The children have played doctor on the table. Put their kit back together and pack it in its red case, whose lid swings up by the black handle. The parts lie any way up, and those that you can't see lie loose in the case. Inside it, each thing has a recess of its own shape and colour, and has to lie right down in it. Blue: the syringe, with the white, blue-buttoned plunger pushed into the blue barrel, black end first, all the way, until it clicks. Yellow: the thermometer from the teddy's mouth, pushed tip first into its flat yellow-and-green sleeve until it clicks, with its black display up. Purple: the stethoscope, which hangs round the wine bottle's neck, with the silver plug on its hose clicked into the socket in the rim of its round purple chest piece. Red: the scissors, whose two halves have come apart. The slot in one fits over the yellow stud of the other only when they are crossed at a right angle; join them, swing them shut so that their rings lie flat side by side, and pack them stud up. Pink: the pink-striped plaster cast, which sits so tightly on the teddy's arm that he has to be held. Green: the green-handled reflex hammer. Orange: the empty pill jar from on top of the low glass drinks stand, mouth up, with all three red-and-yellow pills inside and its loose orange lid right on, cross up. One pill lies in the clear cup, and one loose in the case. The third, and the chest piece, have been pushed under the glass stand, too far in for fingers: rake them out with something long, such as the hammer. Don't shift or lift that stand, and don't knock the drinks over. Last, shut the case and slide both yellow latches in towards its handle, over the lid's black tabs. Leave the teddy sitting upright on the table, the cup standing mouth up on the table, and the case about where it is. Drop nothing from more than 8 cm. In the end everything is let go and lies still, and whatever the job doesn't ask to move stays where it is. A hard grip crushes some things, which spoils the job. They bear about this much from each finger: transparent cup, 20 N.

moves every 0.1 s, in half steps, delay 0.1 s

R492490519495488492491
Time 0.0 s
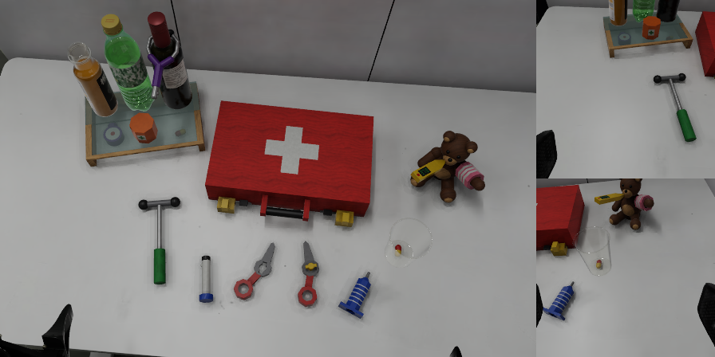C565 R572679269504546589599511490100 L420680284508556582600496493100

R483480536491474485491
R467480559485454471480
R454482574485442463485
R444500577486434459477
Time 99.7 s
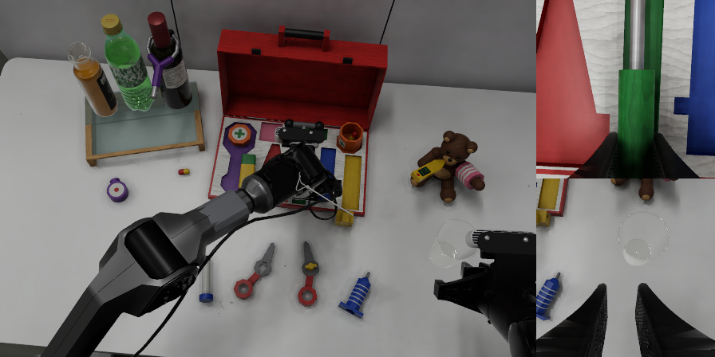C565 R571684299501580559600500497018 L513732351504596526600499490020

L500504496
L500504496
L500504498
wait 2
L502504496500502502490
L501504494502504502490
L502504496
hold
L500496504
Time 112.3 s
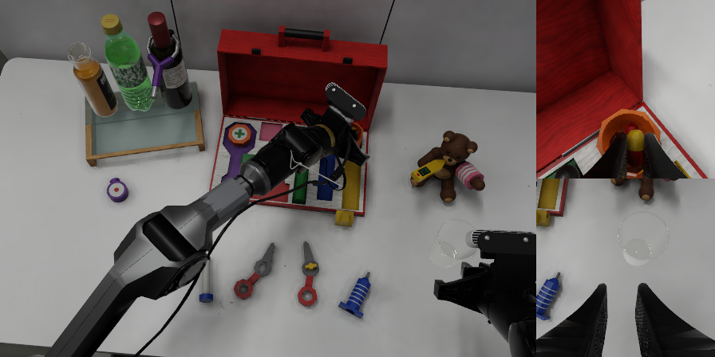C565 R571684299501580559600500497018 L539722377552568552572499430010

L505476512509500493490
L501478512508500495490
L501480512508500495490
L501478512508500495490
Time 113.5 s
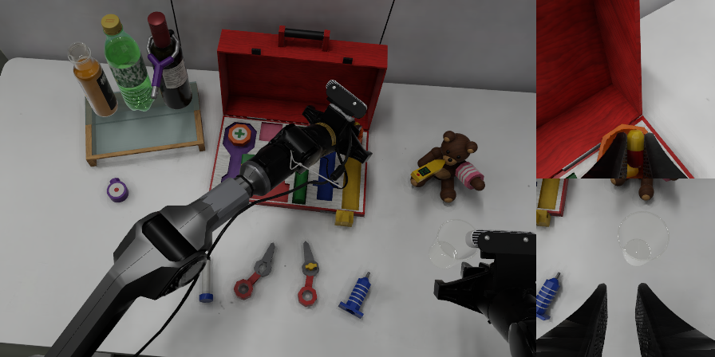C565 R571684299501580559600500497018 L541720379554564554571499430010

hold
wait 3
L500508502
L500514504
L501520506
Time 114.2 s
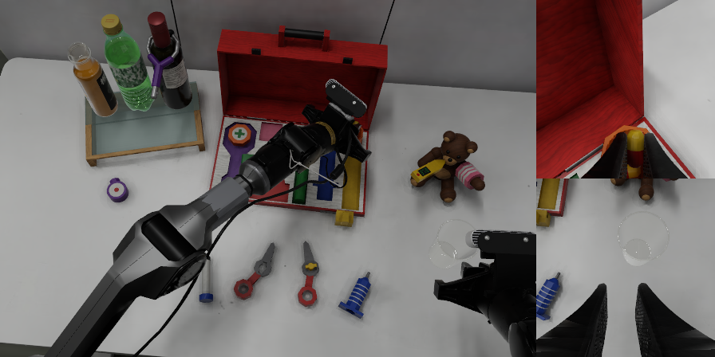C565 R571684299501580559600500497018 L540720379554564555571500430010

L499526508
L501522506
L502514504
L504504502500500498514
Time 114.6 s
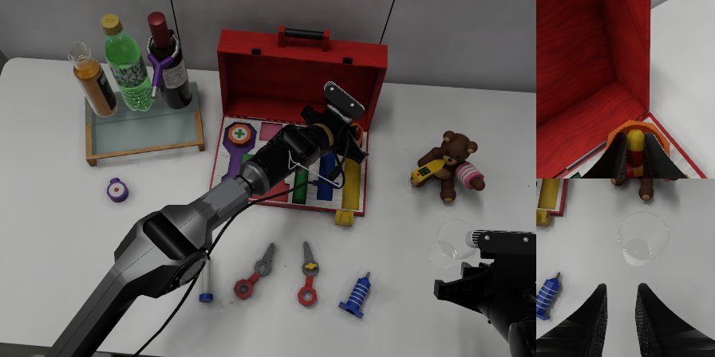C565 R571684299501580559600500497018 L539723380553565555571500430010

L504502502500500498508
L504502502500500498505
L504502500
L502504500
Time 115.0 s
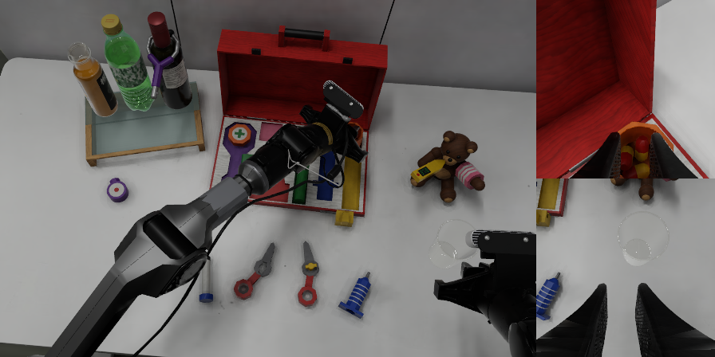C565 R571684299501580559600500497018 L539723380554564555571500430018

L502506500
L502504500
L491492489
L478480478
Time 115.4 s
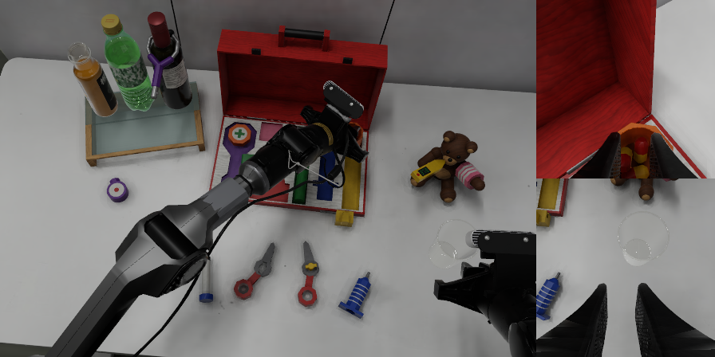C565 R571684299501580559600500497018 L540723380554564555571500430018

L471470470
L471460470
L480468482
L489480491
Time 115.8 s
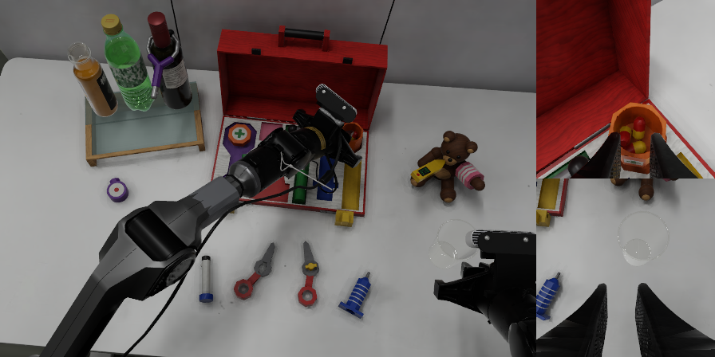C565 R571684299501580559600500497018 L536719376554564554571499430018

L496492496
L496498496
L496500496
L496500496
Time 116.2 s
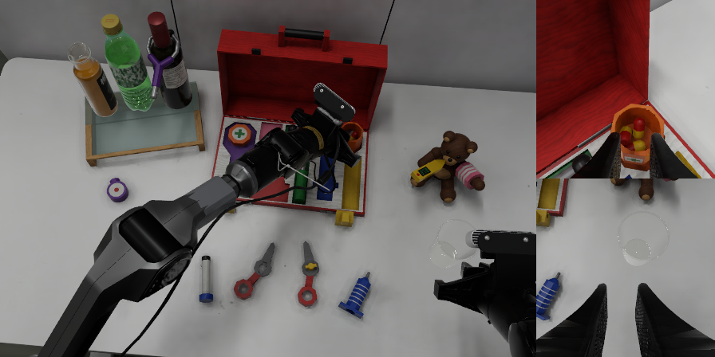C565 R571684299501580559600500497018 L535718376554564554571499430018

L498496498
L500496498
hold
hold
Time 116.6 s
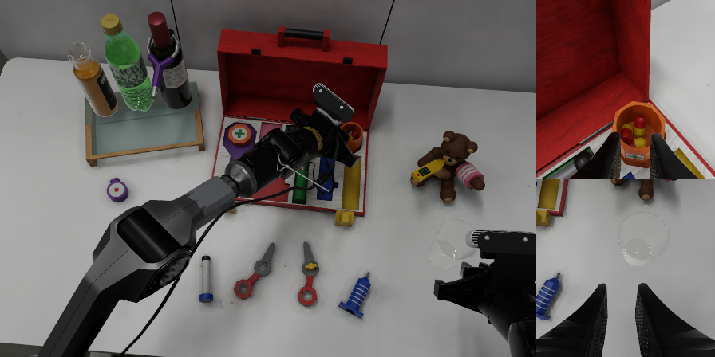C565 R571684299501580559600500497018 L535718375554564555571499430018

hold
hold
L494500472499506508500
L486498449499510516500
L474498412498518526500
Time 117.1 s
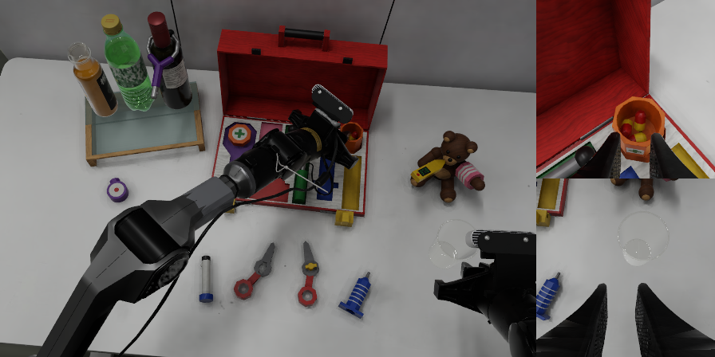C565 R571684299501580559600500497018 L533718374553566554571500430018

L466500389499524530500
R484518495493508509506 L457504375499528534504
R467534491487516517506 L449508376499530536500
R447558495478526522511 L443512378501532536505
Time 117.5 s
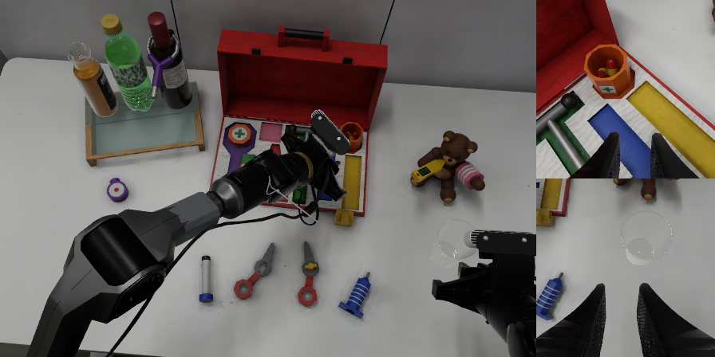C565 R569685299500581559600503496021 L527716356549574547561509421020

R436576502470532523508 L437516379501532538500
R429588510467534517511 L433522381501534540500
R427588514469532511508 L430524384501536540500
R427588514474530506509 L424526386504538542500
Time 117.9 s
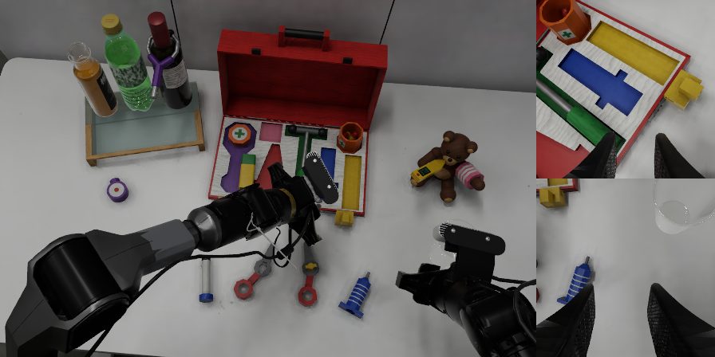C565 R558696299498589545597512479035 L518717337542582539543520412024

R427586512478528502506 L420528388506540544500
R428586506482528498500 L416530391508546547507
R430586502484528495500 L412532393508550551507
R439576495488524495500 L413530403513554555508
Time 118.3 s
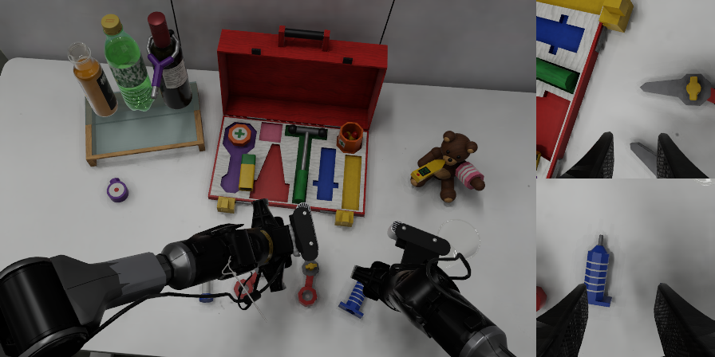C565 R546713300505595530593507463042 L506720318532589533516530406028

R447564493492520495500 L414530413515558559505
R461546493496516496500 L424526430519558559506
R469534495498514496500 L431522444521560558500
R482518500500508498500 L440518459525560558506
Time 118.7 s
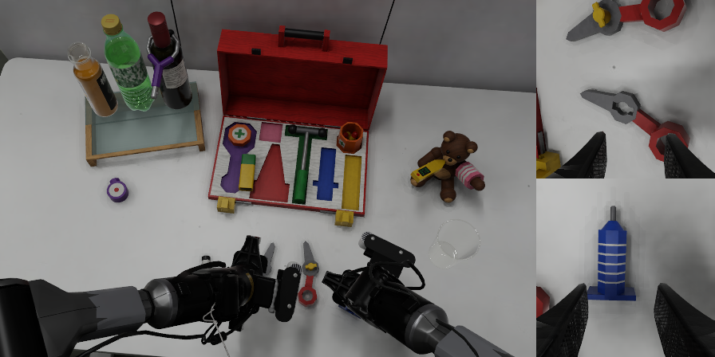C565 R539723297511597523589501454042 L494723304517593533476537410037

R490508503 L447516468527560558500
R495500506 L454512476527560558500
R497500506 L456510482529558558500
R497500506 L457512486529560558500
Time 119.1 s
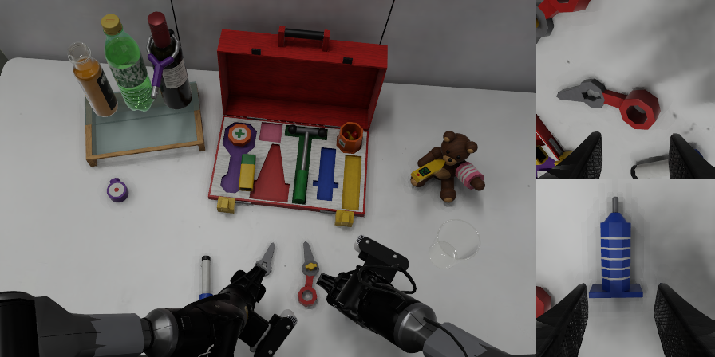C565 R537725297512597522587500451042 L489724298506590542438537431041

R497500506 L455516486529560558500
R496500504 L449516486529560560500
L443516487529560560500
L441514491525554554500
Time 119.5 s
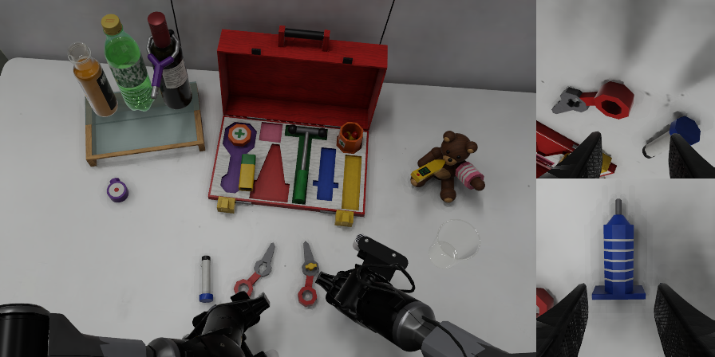C565 R537725297512597522587500451042 L483726294500584554411524462041

L441512493522546548500
L450510498517534539500
L456506500515526531500
L468504505510516521500
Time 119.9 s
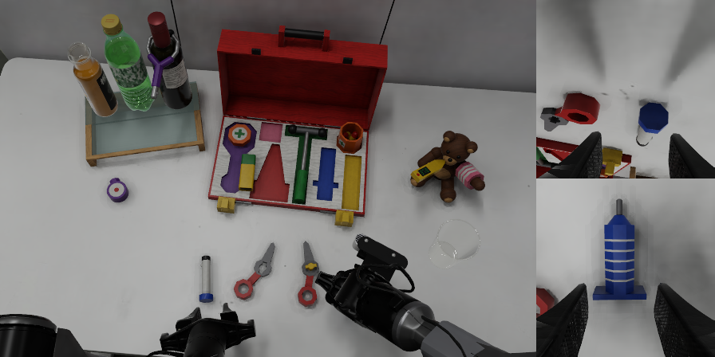C565 R537725297512597523587500451042 L476728292498578562401507487041

L478500506507508515500
L485498507507502511500
L487498507507502509500
L487498507507500509500
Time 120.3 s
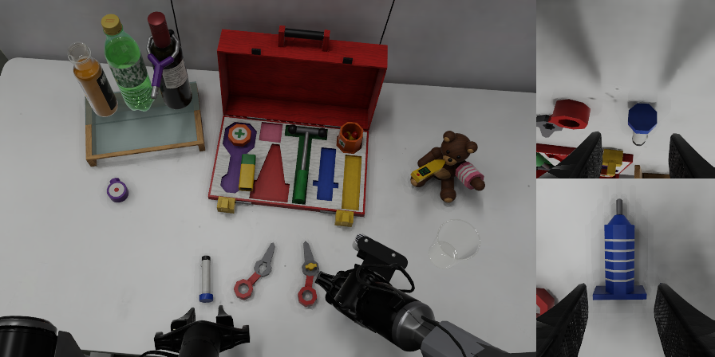C565 R537725297512597523587500451042 L475728291498578563400503492041

L487498507507500509500
L489498507505500508500
L492500505503500506500
L496502502
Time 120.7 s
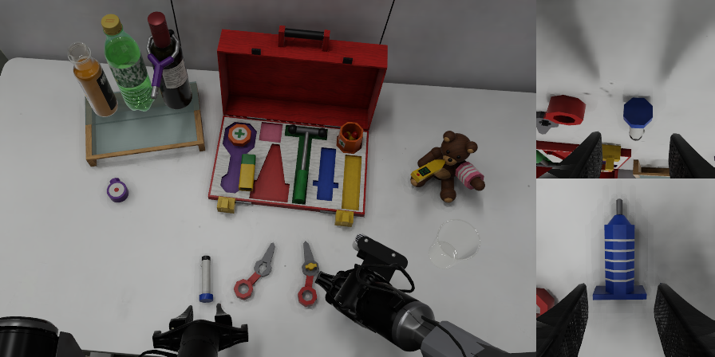C565 R537725297512597523587500451042 L474728292496576565400501492041

hold
hold
hold
hold
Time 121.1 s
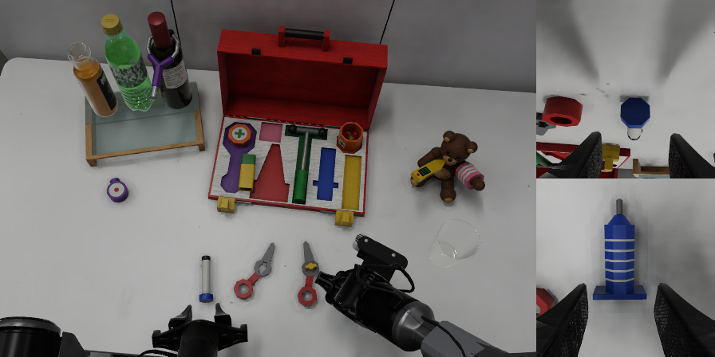C565 R537725297512597523587500451042 L473728292495576565400499493041

R504518504 L499514512
R507534507 L498526522
R509536507 L498528524502500498500
R512536503 L502528522
R514534501 L504526518
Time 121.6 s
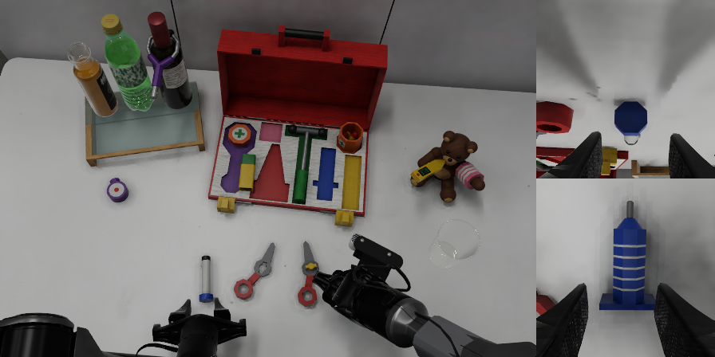C565 R536729299511596524588502453042 L472731296494574567400498493041

R514532501 L503524516
R514522499 L505516508
R514518497 L505514506
R514518497 L503516506
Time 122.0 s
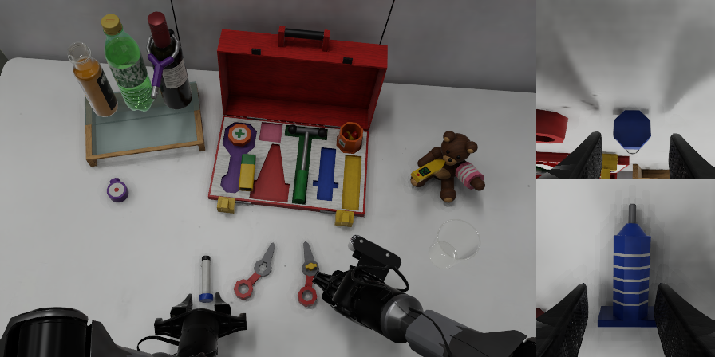C565 R536733300511596524588502453042 L472734298494574567400498493041

R514522497 L503518508
R514518497 L503514506
R514516497 L502514504
R514516497 L500514504
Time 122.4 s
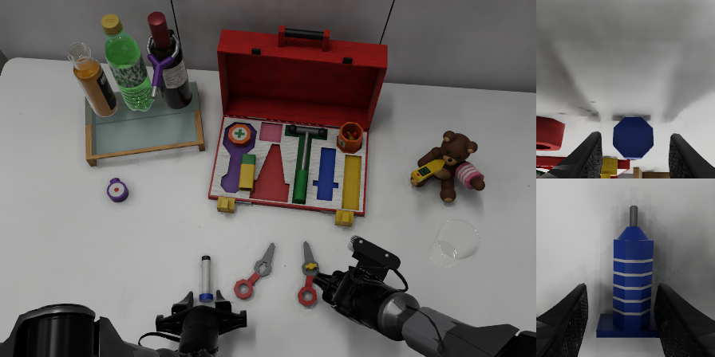C565 R536735301511596524588502453042 L472735300495574567400498494041

R514514495 L500512502
R513510493 L502508500
R513508493 L502506498
R513506493 L502506498
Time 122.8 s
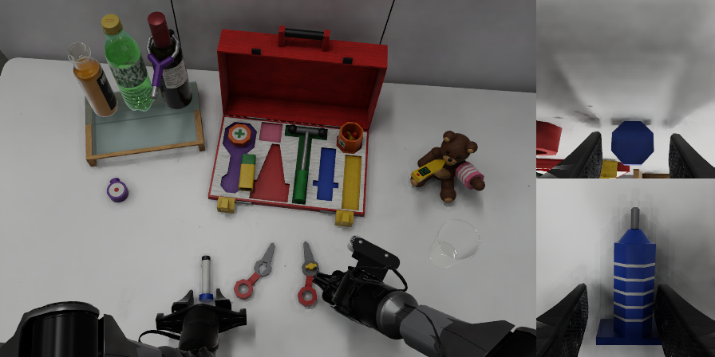C565 R537736301511596524588502453042 L472736301495574567400499494041

R513506493 L502506498
R513506493 L502506496
R512504495498502498460 L502504496496500498460
R508502497498502498460 L502502498498500500460
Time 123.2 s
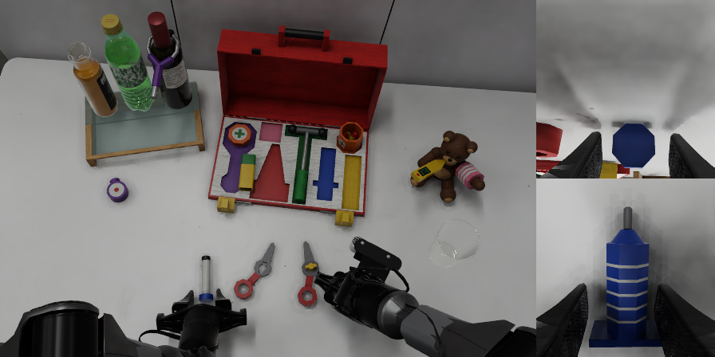C565 R538736300512597523588501452035 L472737300495575566400499493034

R504502498500500500472 L500502500500500500473
R502500498500500500477 L500502500500500500477
R500500498500500500477 L500500500500500500477
R502500498500500500477 L500500500500500500477
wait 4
R500484498 L500484500
R500466500 L502466502
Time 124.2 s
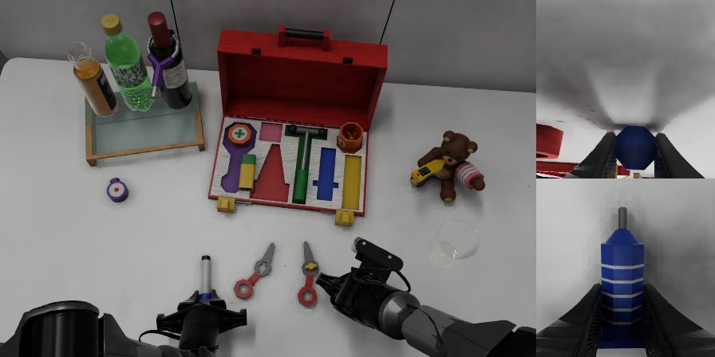C565 R538736300512597523588501452024 L472737300495575566400500494024

R485440507501500506490 L510436503501500494490
R469420517501500514490 L521414506503498486490
R441404533504498528490 L535392511506498473490
R421398541505496538490 L545382512507498465490
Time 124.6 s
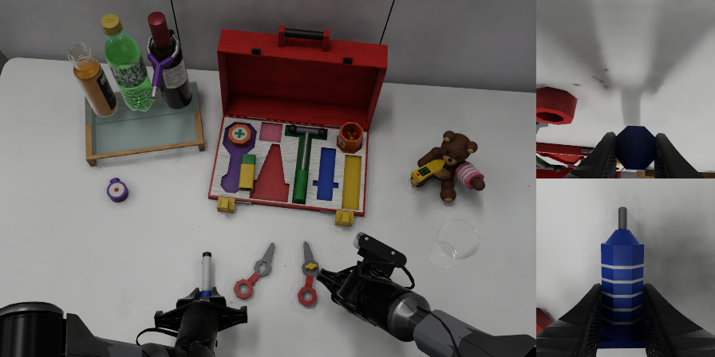C565 R537729301509597523587504451024 L474728300499576565400504494024

R409396542506494544490 L551376506502500458490
R405396542506490546490 L552374497498504456490
R405394540508486547490 L553374485494512454490
R405390540510484549490 L556378473490518453490
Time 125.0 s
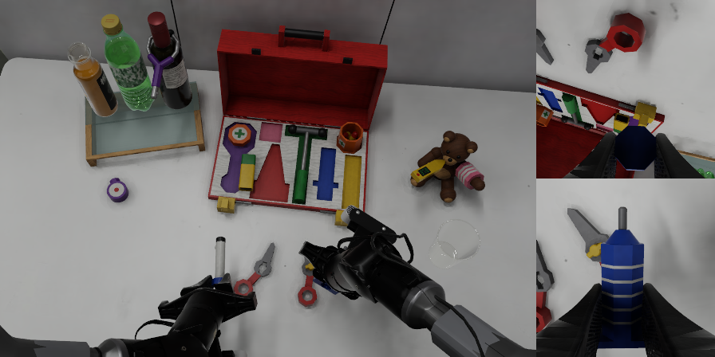C565 R524715307487596524585523453024 L482710301516574566403526495024

R405386542514482549490 L555378465490524451490
R406384546518482551490 L553376459492528449490
R410380548523482552490 L543372462496528450490
R414376550527482554490 L535368467498526450490
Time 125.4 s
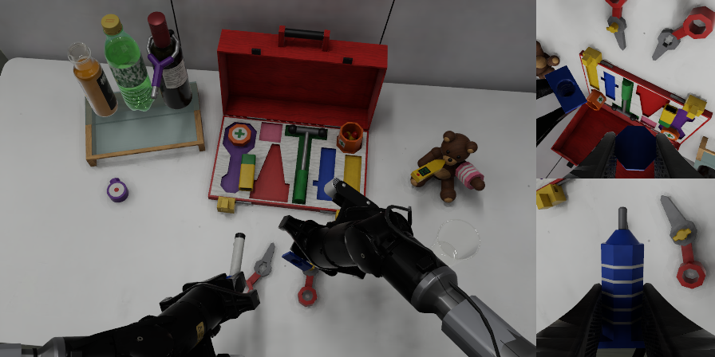C565 R510701312462589526580546462024 L489692296541570559413548504024

R426382551528486550490 L527402486499518464490
R438390550530490546490 L520436504500510478490
R455408542525494536490 L513466515501504488490
R467422535523496528490 L511476515501502492490
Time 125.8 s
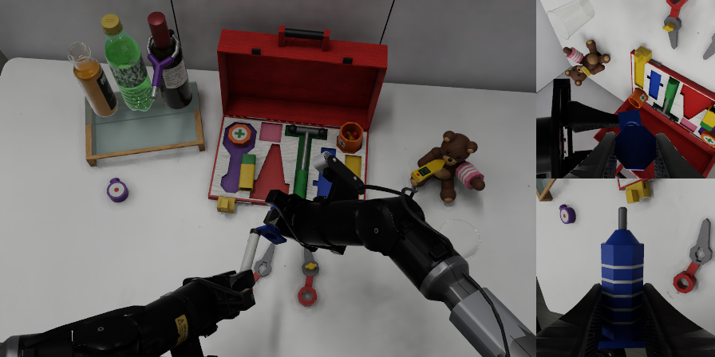C565 R500687319440574531568567472024 L492680294557563554422561511024

R480440526518498519490 L511478509499502492490
R488456519515500513490 L510480503499502494490
R491464515511500509490 L510482499499502494490
R491466513511500507490 L510482499499502494490
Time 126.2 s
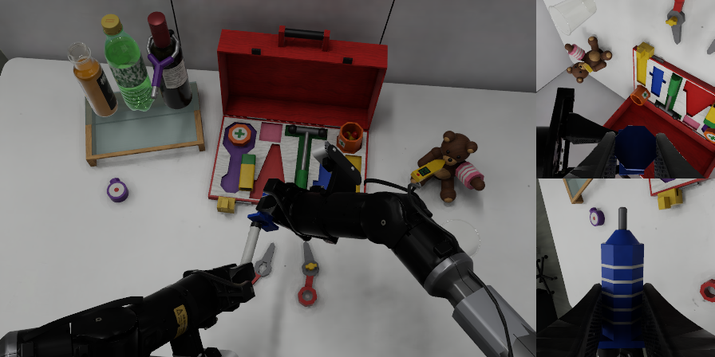C565 R498683321434567534563574476024 L492680296557562553422562511024

R493468509508500505490 L510482499499500494490
R493470509508500505490 L510482499499500494490
R493472507508498505490 L508486499
R494478505506498503490 L504492498
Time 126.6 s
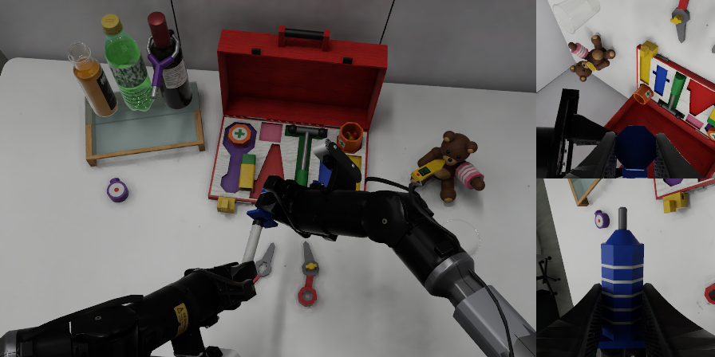C565 R498681322434566536562575477024 L493678296558561554423563512024

R496486502 L502496498
R500494502
R500500500
hold
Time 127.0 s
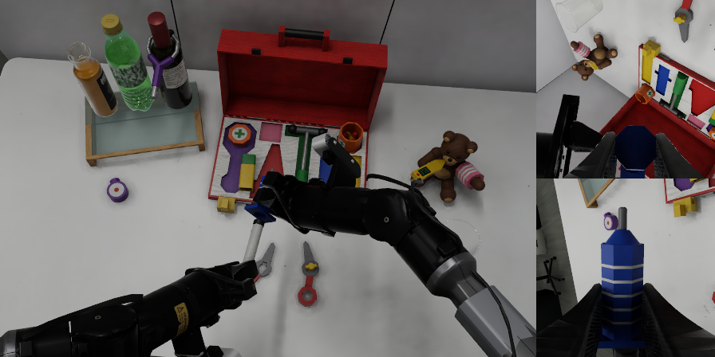C565 R497679323432564537561577479024 L493678296558561554423563511024

hold
L500500502
L500498504
L501498508
L501498508502502500490
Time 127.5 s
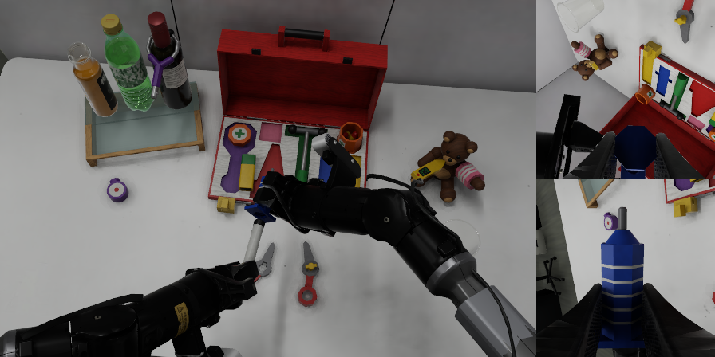C565 R497679323432564537561577480024 L493677296559561553424564511024

L499500510
L499500510
L499502508
L499502506
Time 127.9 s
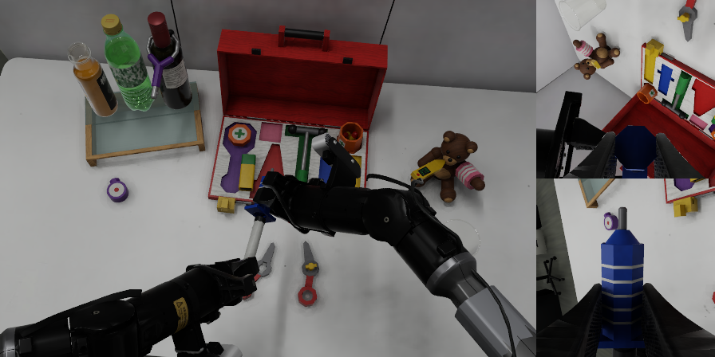C565 R497679323432564537561577480024 L493677297559560553424564511024

L498502504
hold
L500502504
L501502506
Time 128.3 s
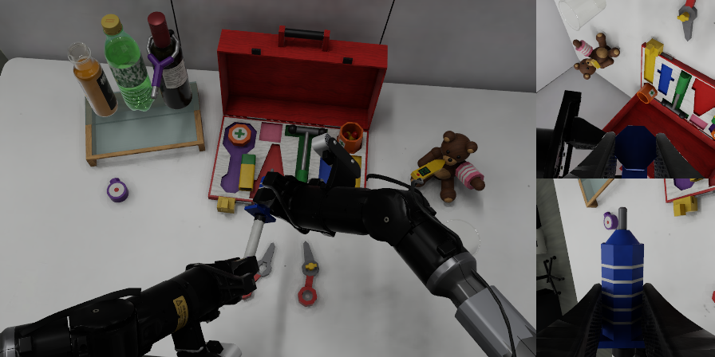C565 R497679323432564537561576479024 L493677298559560553424564511024

L501502506
L500502504
L500500504
L500500504
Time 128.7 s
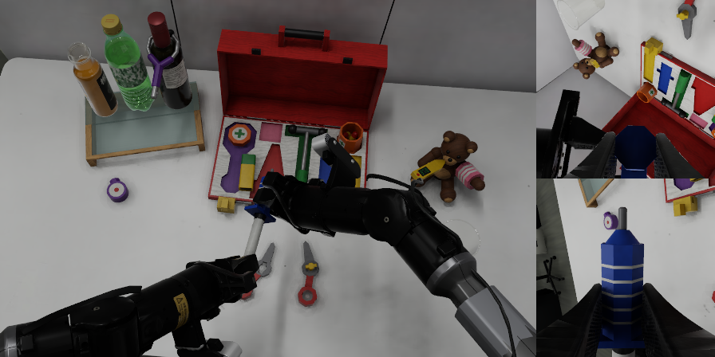C565 R497679323432564537561576479024 L493677298559561553424564512024

L500500504
L502500504
L502500504502500500490
L502500504
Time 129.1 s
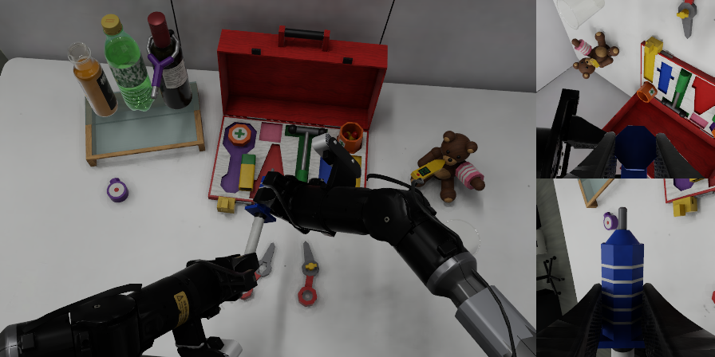C565 R497679323432564537561576479024 L494677299559561553424564512024

L500502504
L500502504
L501502508
L501502508
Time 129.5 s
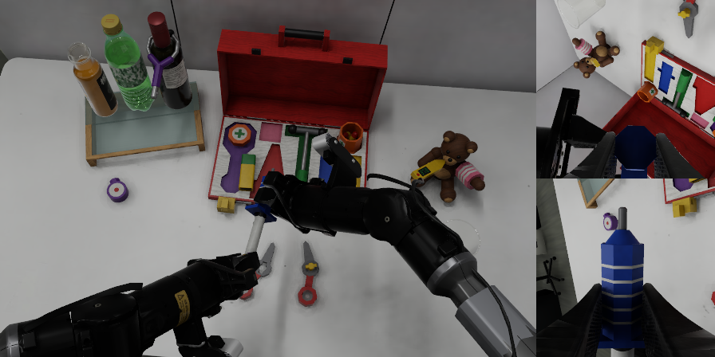C565 R497679323433564537561576479024 L494677299559560553424564512024

L501500508
hold
hold
hold
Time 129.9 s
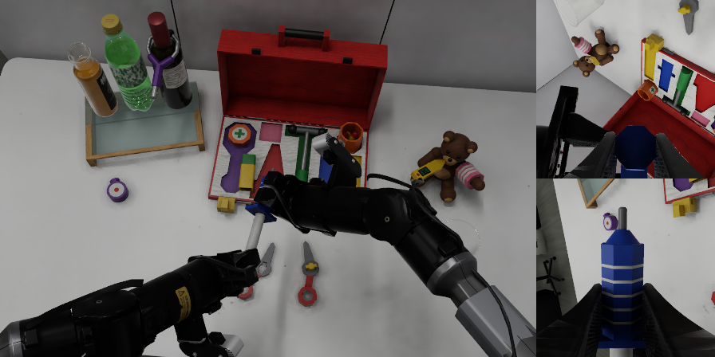C565 R497679323433564537561576479024 L494677300559560554424564512024

hold
L503502512
L506502526
L509502533
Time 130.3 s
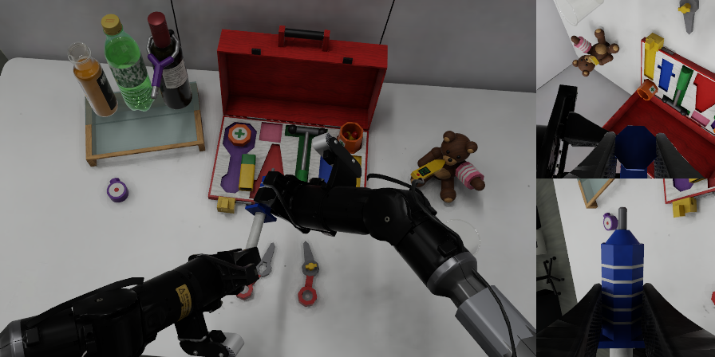C565 R497679323433564537561576479024 L494677302559560554424564512024

L507502536
L504502524
L504502522
L504502522
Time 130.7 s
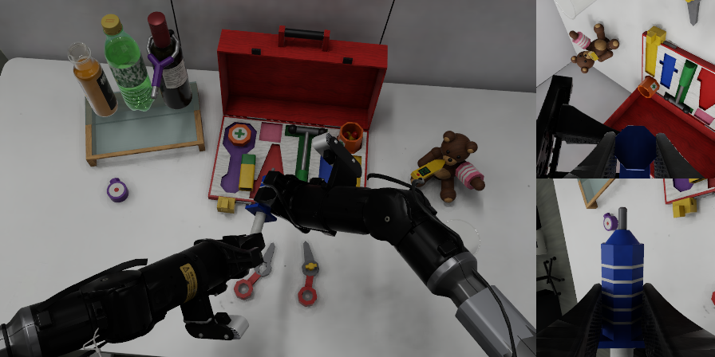C565 R497679323433564537561576479024 L495678306559560553424564512024

L504502524502498500490
L501502516
L501502514
L501502516
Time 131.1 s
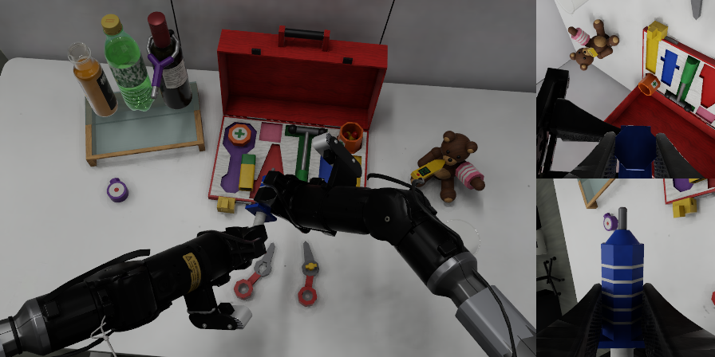C565 R497679323433564537561576479024 L496678309559560554424564512024

L501502512
L501500514
L501500516
L501500512
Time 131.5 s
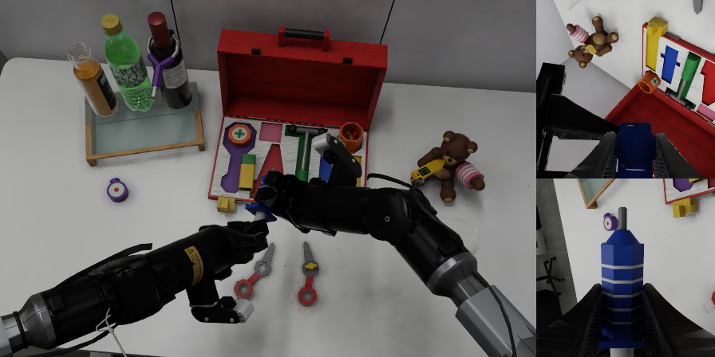C565 R497679323433564537561576479024 L497678312559560554424564512024

L501500506
L498502504
R498502496 L498502504
L498502504
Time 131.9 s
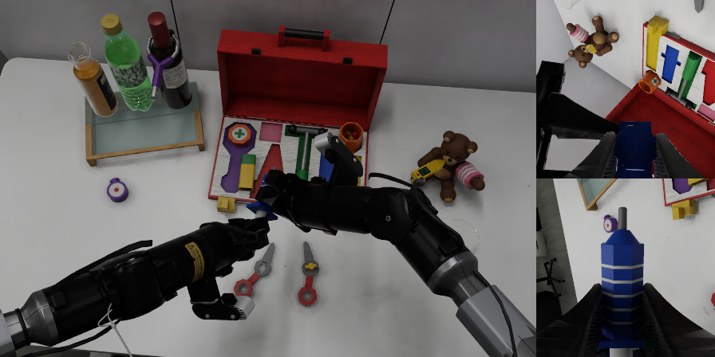C565 R498679323433564538561577479024 L497678312559560554424564512024

L498502504
R498502496 L498502504
R498502496
R498502496
R498502496
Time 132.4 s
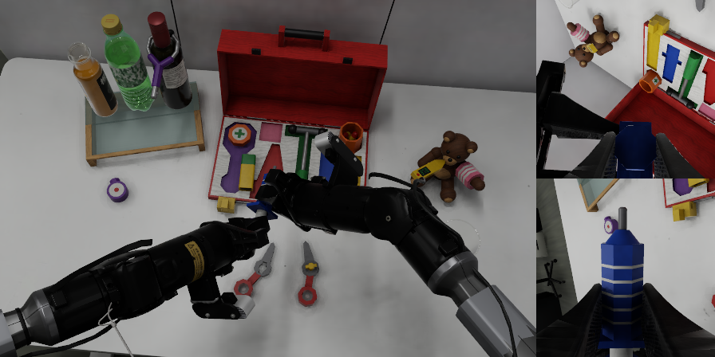C565 R498679324433564538561577479024 L497678312559560554424564513023

R498502496
R498500496
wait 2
L498500500500500500514
L498500500500500500511
L498500500500500500509
R507498509 L503498494
R509496515502506502490 L503498494
